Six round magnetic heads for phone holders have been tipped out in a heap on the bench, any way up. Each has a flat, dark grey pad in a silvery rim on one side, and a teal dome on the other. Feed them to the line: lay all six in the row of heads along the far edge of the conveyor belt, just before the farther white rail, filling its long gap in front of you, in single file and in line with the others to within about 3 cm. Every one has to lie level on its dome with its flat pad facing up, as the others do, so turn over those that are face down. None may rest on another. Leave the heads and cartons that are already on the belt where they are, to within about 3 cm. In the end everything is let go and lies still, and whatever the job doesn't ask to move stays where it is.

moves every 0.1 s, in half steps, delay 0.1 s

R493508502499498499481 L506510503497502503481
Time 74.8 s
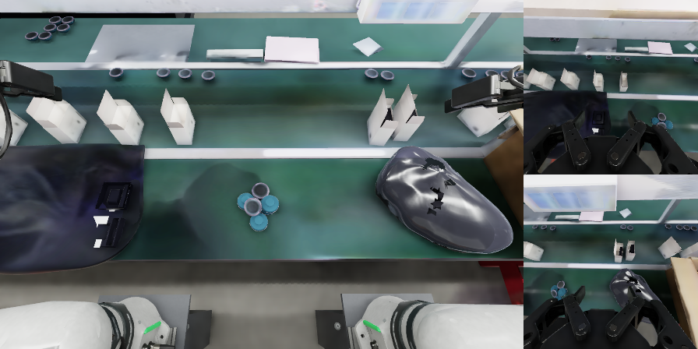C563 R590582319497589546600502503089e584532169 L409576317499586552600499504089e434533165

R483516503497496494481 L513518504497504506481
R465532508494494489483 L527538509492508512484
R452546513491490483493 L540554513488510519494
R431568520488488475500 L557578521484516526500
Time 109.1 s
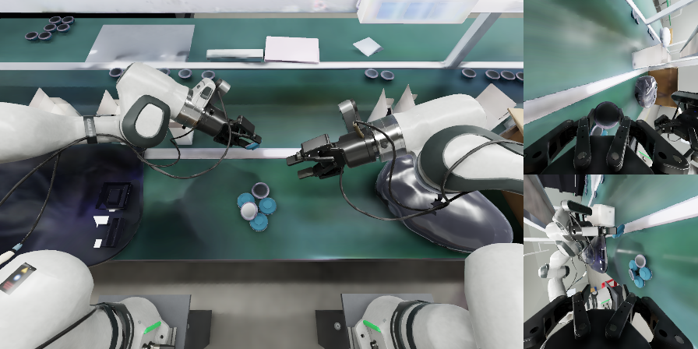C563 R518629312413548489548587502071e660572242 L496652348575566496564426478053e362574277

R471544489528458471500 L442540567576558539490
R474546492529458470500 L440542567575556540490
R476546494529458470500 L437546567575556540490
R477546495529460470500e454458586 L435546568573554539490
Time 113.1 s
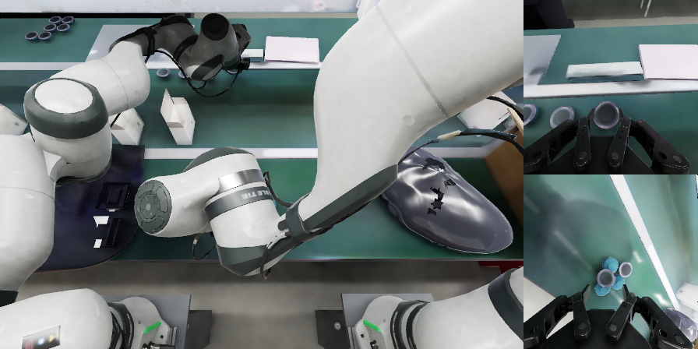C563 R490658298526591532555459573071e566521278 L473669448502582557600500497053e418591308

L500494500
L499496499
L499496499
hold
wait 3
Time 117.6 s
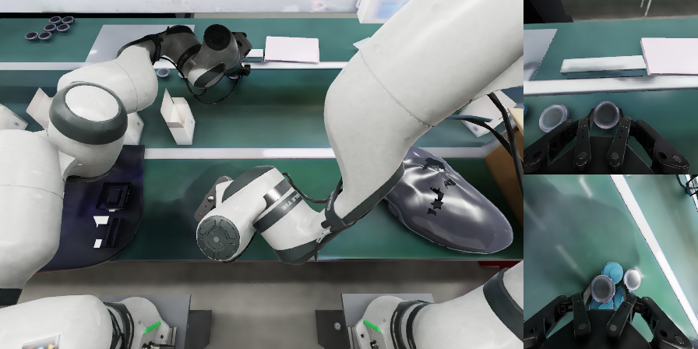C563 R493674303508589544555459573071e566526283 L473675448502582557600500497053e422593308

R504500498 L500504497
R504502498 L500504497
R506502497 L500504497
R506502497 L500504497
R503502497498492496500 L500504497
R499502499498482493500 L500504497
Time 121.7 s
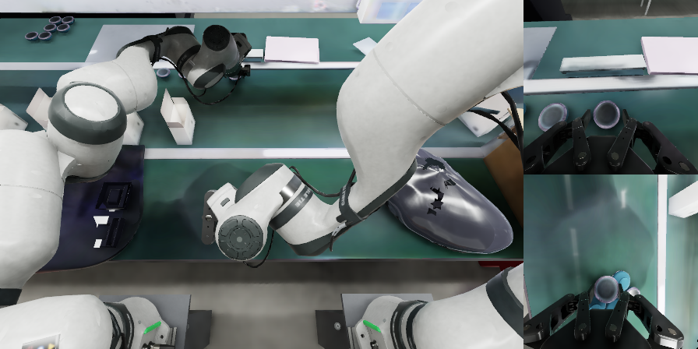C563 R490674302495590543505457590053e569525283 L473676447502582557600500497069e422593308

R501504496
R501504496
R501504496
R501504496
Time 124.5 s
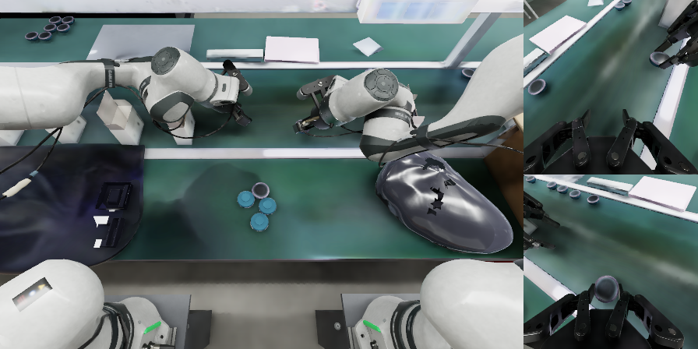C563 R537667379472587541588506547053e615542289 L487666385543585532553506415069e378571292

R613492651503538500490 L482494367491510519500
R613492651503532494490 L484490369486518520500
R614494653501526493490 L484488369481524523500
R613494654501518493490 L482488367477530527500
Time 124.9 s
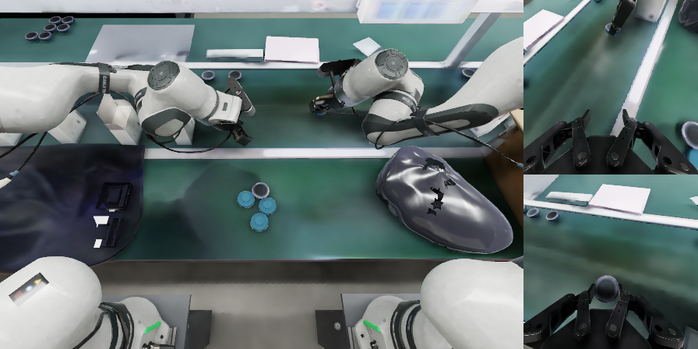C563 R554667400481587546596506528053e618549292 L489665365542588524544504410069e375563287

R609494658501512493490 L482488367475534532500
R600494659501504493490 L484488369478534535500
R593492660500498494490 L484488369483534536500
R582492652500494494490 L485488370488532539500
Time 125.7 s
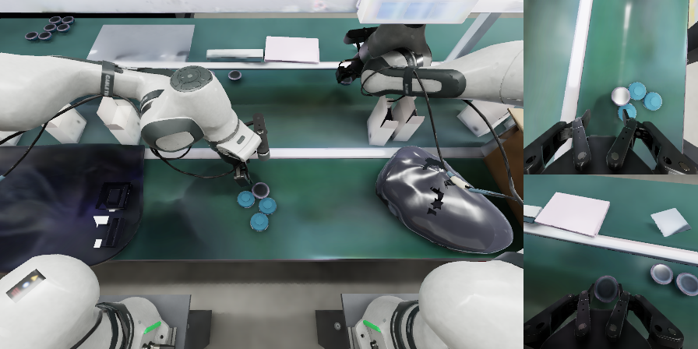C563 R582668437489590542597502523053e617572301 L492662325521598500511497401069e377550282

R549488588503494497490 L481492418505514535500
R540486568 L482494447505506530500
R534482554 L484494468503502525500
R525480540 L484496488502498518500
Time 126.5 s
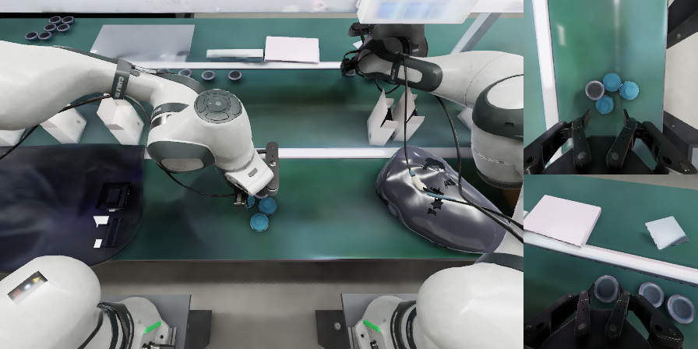C563 R587670448488590541597502526053e608585306 L490661310507600501499501400069e384540281

R516472515 L492496506500494508500
R513476512 L493494507500496508500
R509484508 L497494509502496507500
R504492504 L500496508
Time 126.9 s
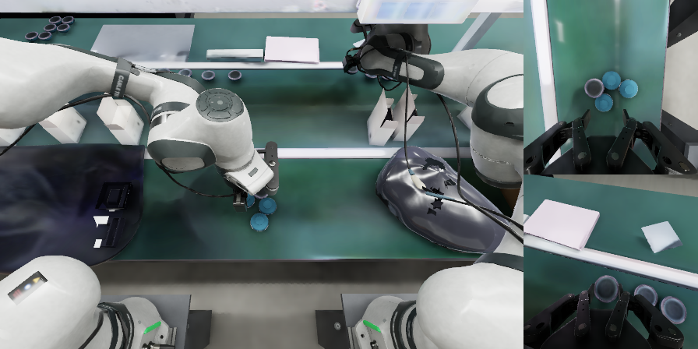C563 R589667450488590542597501526053e608585307 L489661310504600500501500400069e385539280

L502498507
L500500506
hold
hold
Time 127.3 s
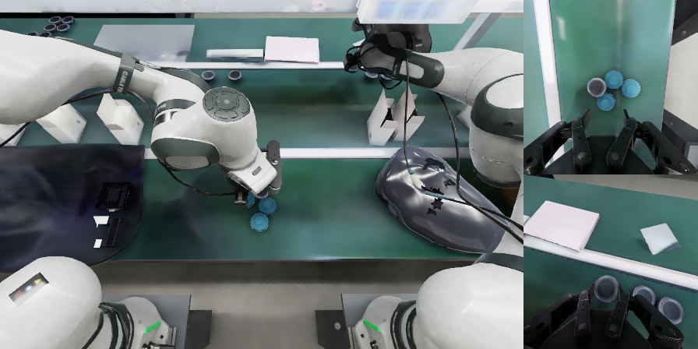C563 R589666451488590542596500526053e608585307 L489660311502600502502502400069e388536280

hold
L501502496
L501502496
L501502496
L501502496
L501502496
L501502496
L501502496
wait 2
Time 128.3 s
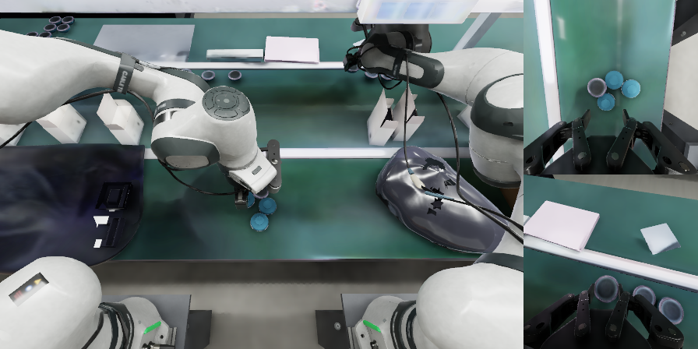C563 R589666451488590542596500526053e608585307 L489660311502600501503501400069e388537280

hold
hold
hold
hold
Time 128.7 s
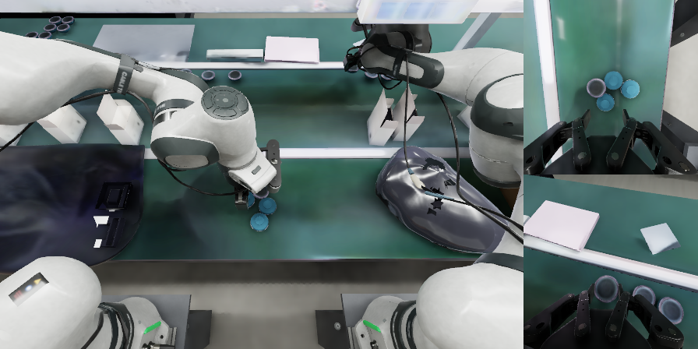C563 R589667451488590542596500526053e608585307 L490660311503600501503501400069e387537280

hold
R500506500 L504500493500496500500
R500512500 L509500484500488500500
R499522499 L522500465499470501500
R497528500 L535500448499452501500
R496532502 L555498428497434503500
R494534506 L569496416497424503500
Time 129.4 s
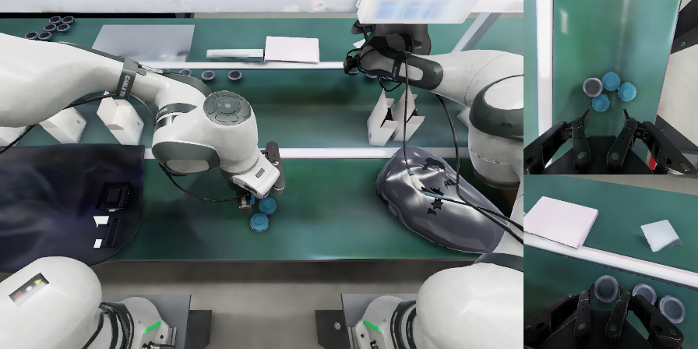C563 R590669450489590541597500526053e608586307 L491661306502600499517499402069e388537281

R495528509 L560512431499434504500
R496524513 L547530451502448504500
R496516516 L528552477503466503500
R498512517506500500490 L514566497504480501500
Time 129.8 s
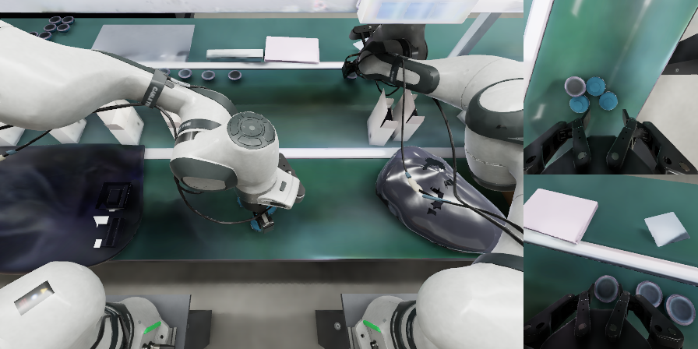C563 R590673448488591540597501526053e607588307 L499663294501600496545495411069e396537285

R496506518506500500490 L510566512508488500500
R498504517506500500490 L512560519510492498500
R496502516506500500490e483502506 L516546518508494497500
R496502516e483500506 L520536516508496497500
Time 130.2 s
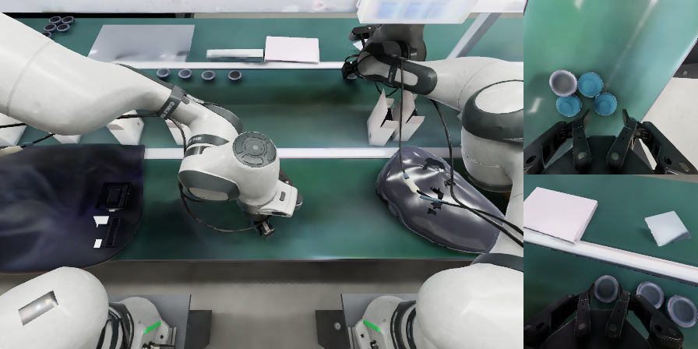C563 R589674449488591540597501526053e606589307 L498673293500600495550496414069e402539289

R498500514507500498490 L522526515507496496500
R499498510 L523518511507498496500
R499498507 L524512509506498494500
R499498504 L523506508506498494500
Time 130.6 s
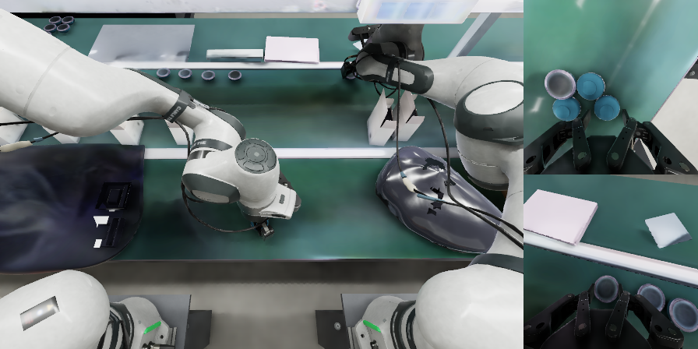C563 R589675450488590542597501526053e605589307 L498677294499600496550498414069e404540291

L523504508504496496500
L521504507503496494500
L521504507503496494500
L518502504504498496500
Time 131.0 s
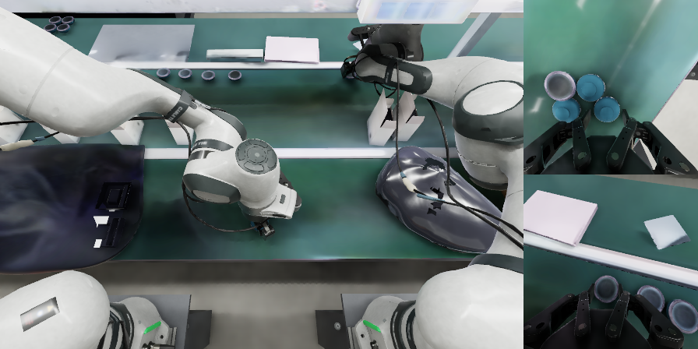C563 R589675451489590543596500526053e605589308 L499678294500600497551498414069e405540291

L514502502
L507500501
hold
hold
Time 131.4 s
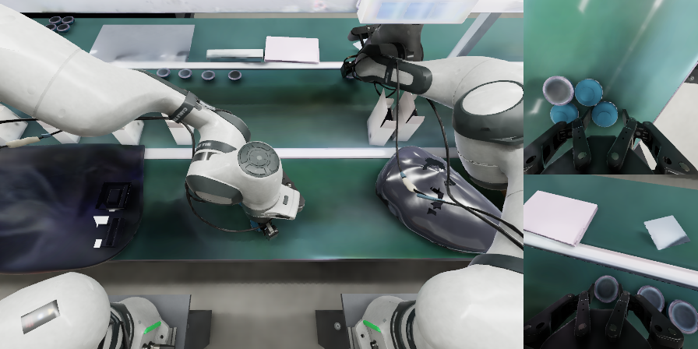C563 R589675451489590543596500526053e605589308 L501678294501600498551498414069e406540292

L496500502
L496500502
hold
hold
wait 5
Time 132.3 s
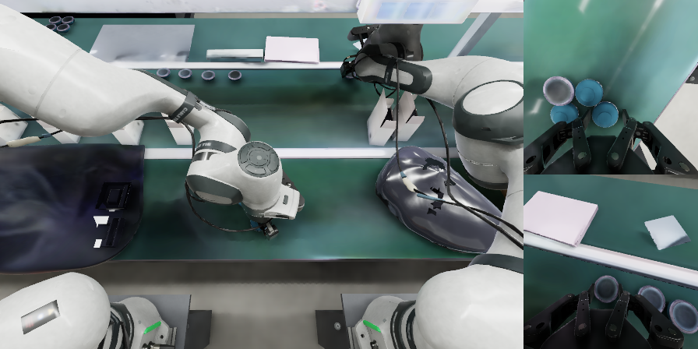C563 R589675451489590543597500526053e605589308 L501678295501600498552498414069e406540292

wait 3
R501500499499500499518 L497498500500500500460
R501500499499500499518 L499498499500500500460
R501500499500500500518 L499498499500500500460
R501500499500500500512 L500498497500500500460
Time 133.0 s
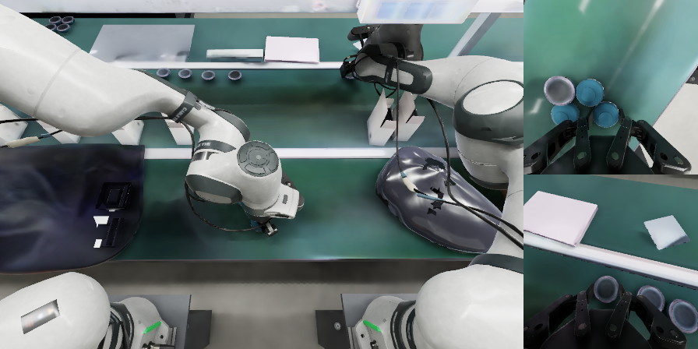C563 R589674451489590543597500526062e605589308 L501678295501600499552498415055e406540292

L500498497500502500460
L500498497500502500460
L500498497500502500460
hold
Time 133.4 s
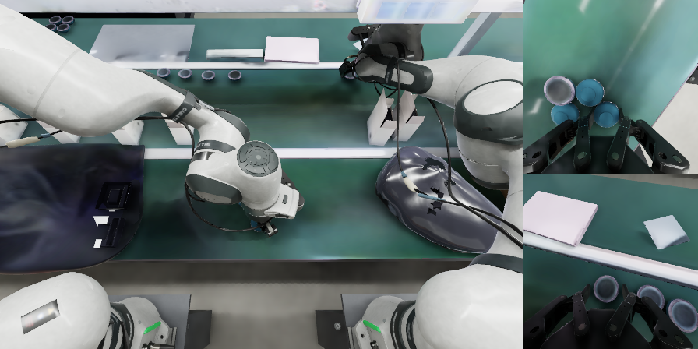C563 R589674450489590543597500526070e605589307 L501678295501600498552498414053e406540292

hold
hold
hold
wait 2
R500490500500494500514 L497488503
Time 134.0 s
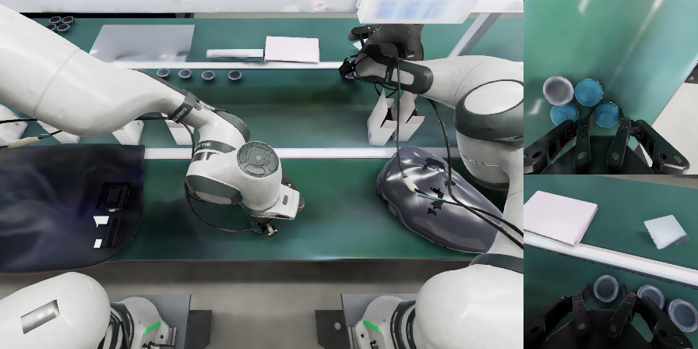C563 R589674450489590543597500526070e605588307 L501678294501600498551498414053e406540292

R499480501500488500514 L499476501
R493464493500474500512 L496454502
R485452483500464500500 L494434500499496501490
R459460447501454501500 L487428505494492494490
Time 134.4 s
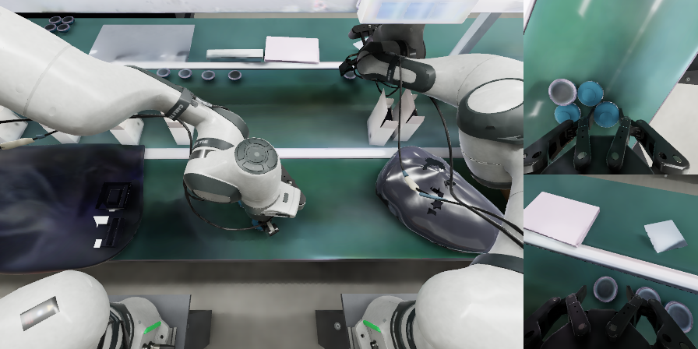C563 R589672451488589543595498531084e607587307 L502674295504600499551497414053e404539290

R434472415503448503500 L481428512493488490490
R408486379506440503500 L475440520487480479490
R392488356510434501500 L477448525484474468490
R385488339511440503500 L484454526479472458490
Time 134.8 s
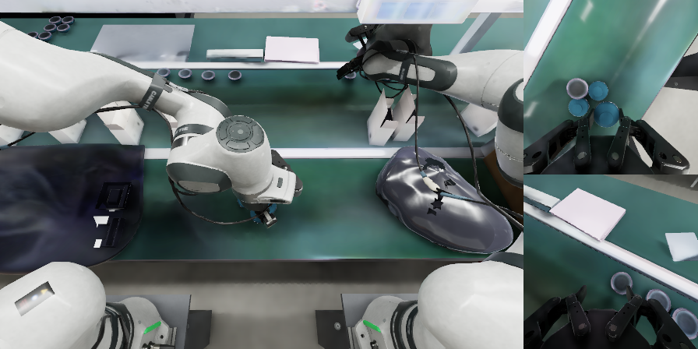C563 R581669441477589540585499552084e616580303 L500663298511599498555493417053e394535283

R387482332510446504500 L492452523478470454490
R395474326503466508500 L502450521476470450490
R405468327498484514500 L510446521475470448490
R419464327488510519500 L512444522475470445490
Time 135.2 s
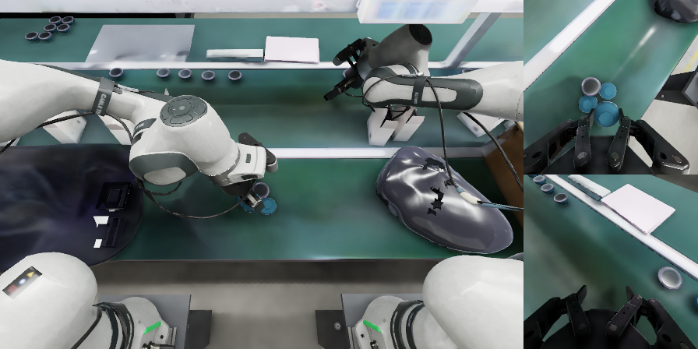C563 R564671416465587534572502570084e628571294 L495658304530595495564476427053e379539274

R429462328481530523500 L513442524475470445490
R438456333472548526500 L513442527476470444490
R444454342468558528500 L513444527476472444490
R447450359463564531500 L513442527474472443490
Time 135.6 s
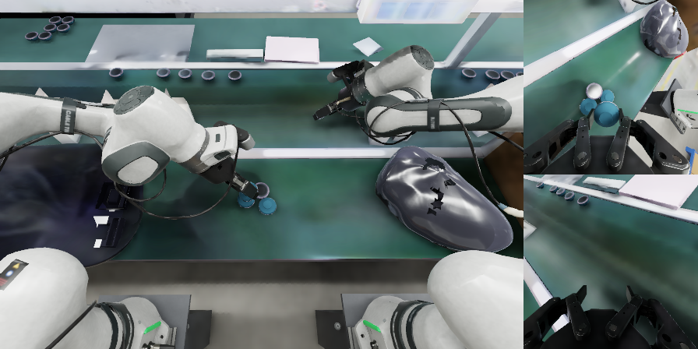C563 R552669389457586528580522556084e635560285 L494651309551586494566456439053e364549266

R446446371458564532500 L515442528476472441490
R441436394454564539500 L514440529476472441490
R434426413453564544500 L514438529476472441490
R427418431452562548500 L514438532479472441490
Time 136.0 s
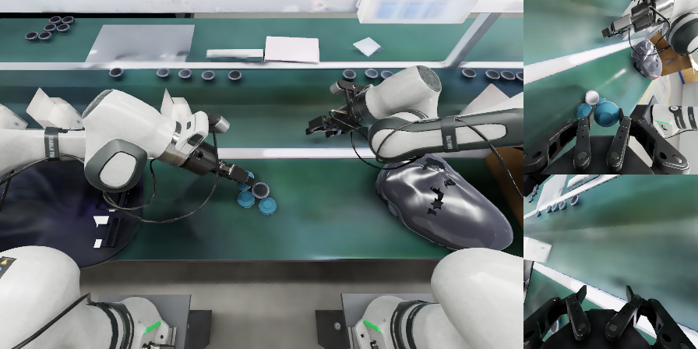C563 R544666366450584521586547517084e636550278 L492645314570571496562436453053e353563256

R425414443452562551500 L514436532479472441490
R419410448451560555500 L514436532479472441490
R414408451451558558500 L512436534479472441490
R408404451449556562500 L512440531480476445490
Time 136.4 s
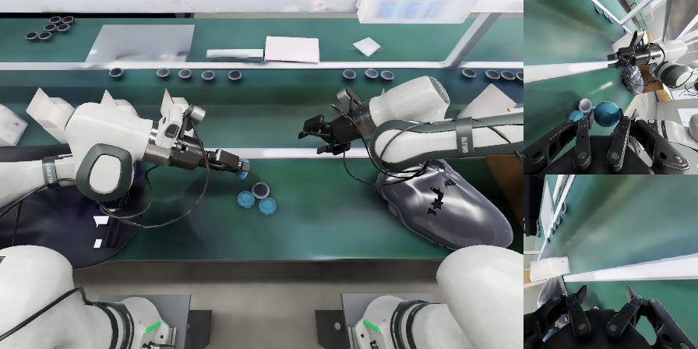C563 R534659351438577515572564473084e640549271 L491638319585553503551420468053e347577247

R404400453448554566500 L512444528483478448490e492604459
R403396452448550569500 L515452519486484457490e498576476
R401392453448548569500 L516462512489490468490
R407392459452544568500 L517476502492496479490
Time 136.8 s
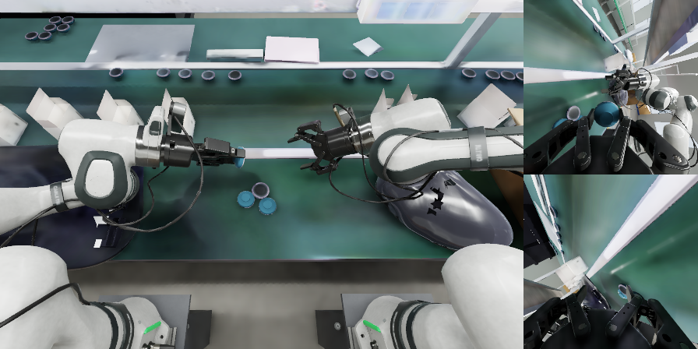C563 R522652337422562511542564435084e647555266 L490632324593535511536409478053e345588240

R411392466455542565500 L517484500494498486490
R415398480465534558500 L516488498494500489490
R418408491473530549500 L514490497495502490490e503504511
R417422506484522534500 L514492497495502490490e502500513
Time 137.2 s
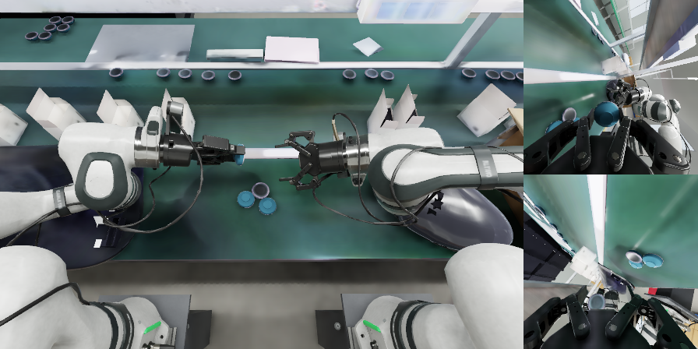C563 R508641324411543513512551415084e652567264 L490630324594531513533408480053e345590239

R416434516491516524500 L514492497496502493490
R416448528499510516500 L513496498
R419454536503508508500 L510498501
R430456541506506506500 L506500503
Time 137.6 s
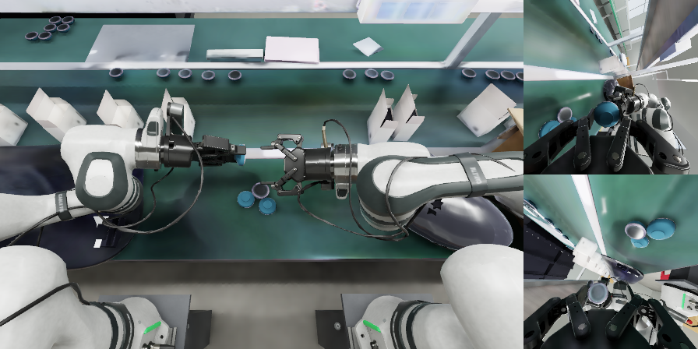C563 R497635319407534516501544410084e650573271 L491629323595528512530406482053e345590240

R440458545507506504500 L504500504
R457462551507504504500 L500500506e502482510
R469468553509504503500 L497502506e500480508
R482470554509504503500 L497504503
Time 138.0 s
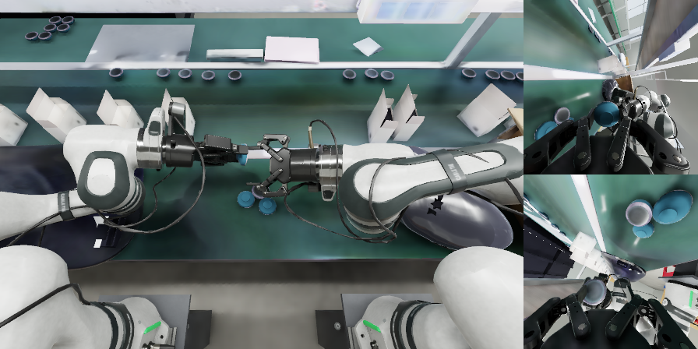C563 R490633318407533516500543410085e644573279 L492628324596526512528406482053e345590241

R483470550509504503500 L499508499
R484470549509504503500 L500508497
R484470549509504503500 L498508496
R483470547509504503500 L498508496
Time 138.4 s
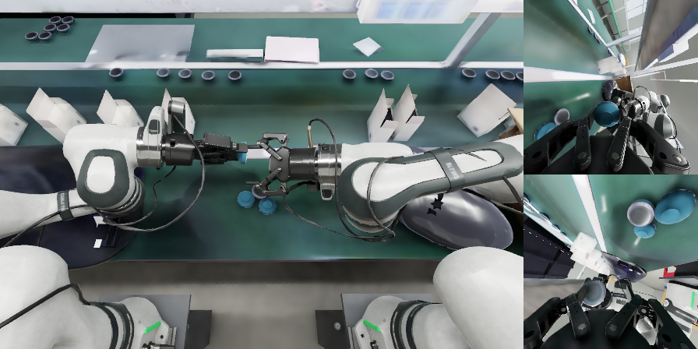C563 R490633319407534516500543410085e643573280 L492628324596526512528406482053e345589242

R483470547509504503500 L498506496
R484474540507502504500 L498504496
R487482526 L501502496
R495494517e494502506
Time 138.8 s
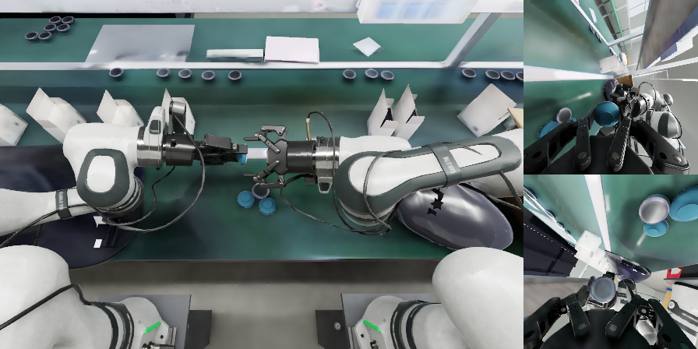C563 R488630323407532518499546411085e642572282 L492629324595528511530406482053e345587242

R503500508e500502500
R506502503 L496498502
R508508497 L496498502
R507508496 L496498502
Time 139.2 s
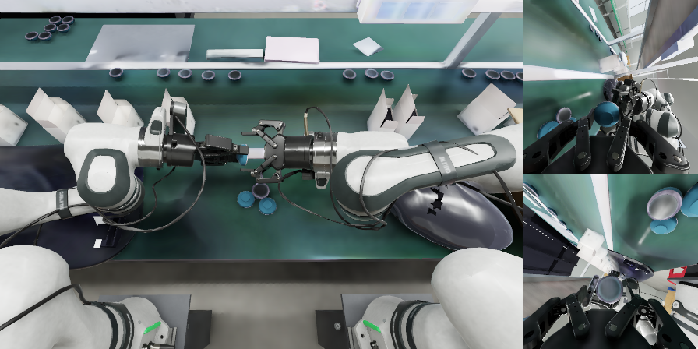C563 R487629325407531519497546411085e641572283 L492629324595528511530406482053e346587243

R507504496 L496498502
R506502497 L496498502
R504500498 L496498502
R504498498
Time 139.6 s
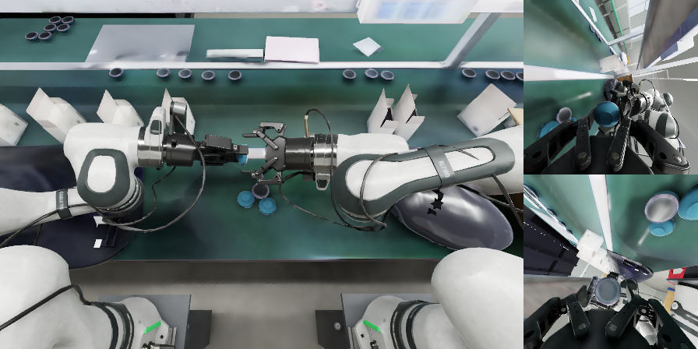C563 R487630325407531519497546411085e641573283 L492629324595528511530406482053e346587243

R504498498
hold
L503498497
L504498496
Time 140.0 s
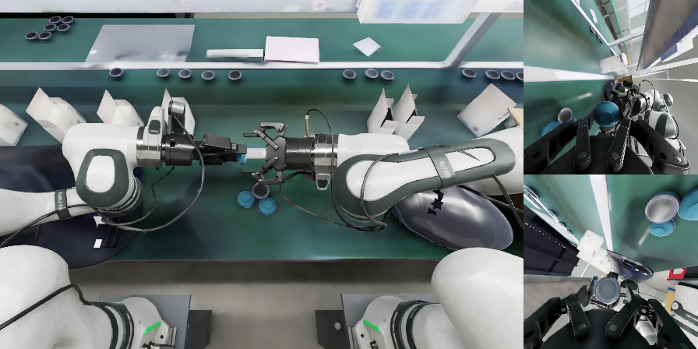C563 R488629325407531519497547412085e641573283 L491629324595528512530406482053e345587242

R500500494 L503498497
R500500494 L503498497
hold
hold
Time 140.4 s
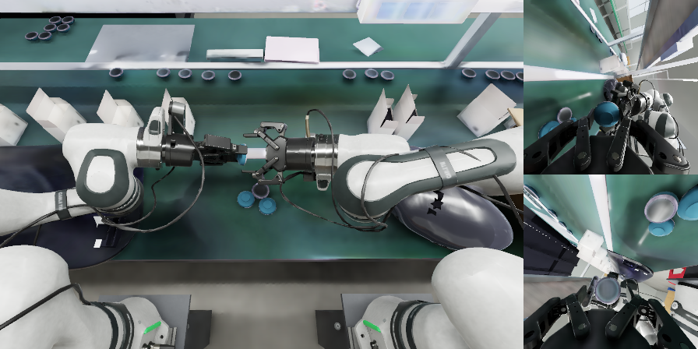C563 R488629324407531519497546411085e642573282 L491629324595528511530406482053e345587242

hold
hold
hold
R500502497501500499460
R500502494501500499460
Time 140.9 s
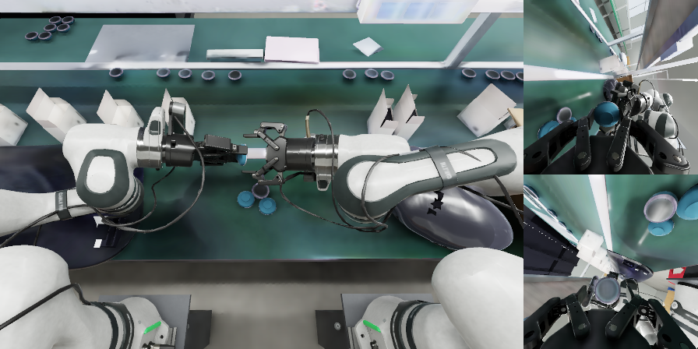C563 R488629324407531519497546411083e642573282 L492629324595528511530406482053e345587242

R500502494501500499460
R500502497500500500460
R500502500500500500460
R500502500500500500460
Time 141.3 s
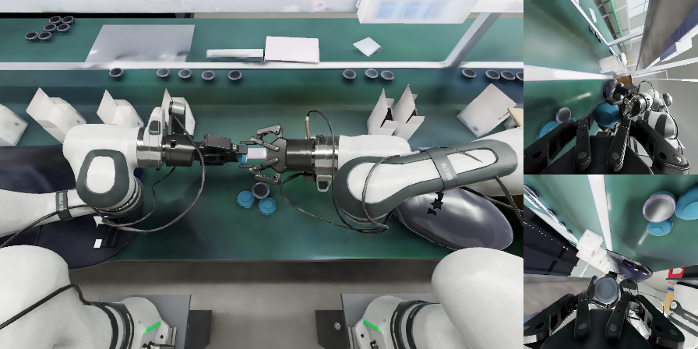C563 R488629324407531519498547412054e642572282 L492629324595528511529406482053e345587242

R500502500500500500460
R500502500500500500460
R500502500500500500460 L500500500501500501517
L500500500501500501517
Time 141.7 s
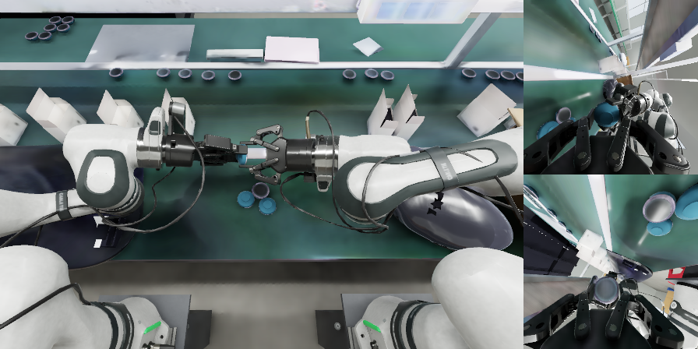C563 R488629324407531519498547412053e642572282 L492629324595528511529406482053e345587242

L500498500501500501517
L500498500500500500511
R510502501
R520506502
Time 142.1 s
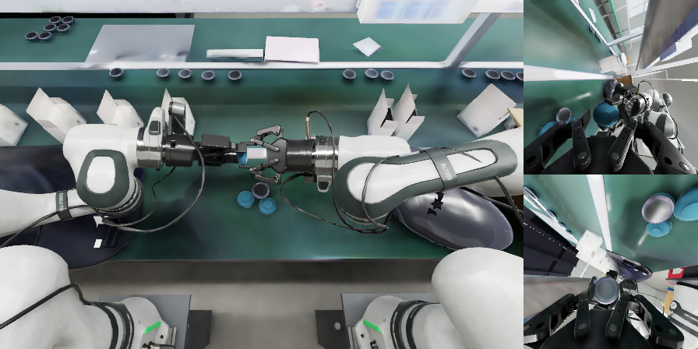C563 R488630324407531519497546411053e642572282 L492629324595528511529406482070e345587242

R541512506501498499490 Le502486504
R558516508504496498490 Le502484504
R563522518520484494490
R560526527534474488490
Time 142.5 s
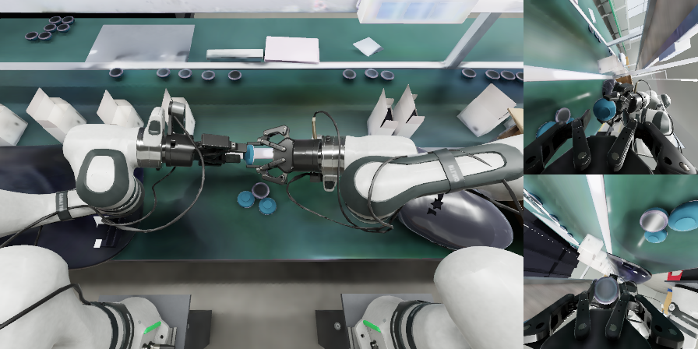C563 R493632325408533519499547412053e645573278 L492629324596527511529406482070e345587242

R551530543550460482490 L500506497504504504500
R541536558563450477490 L501512496507510507500
R534538568573444475490 L504520490512522511500
R530534576576440475490 L508526483516532515500
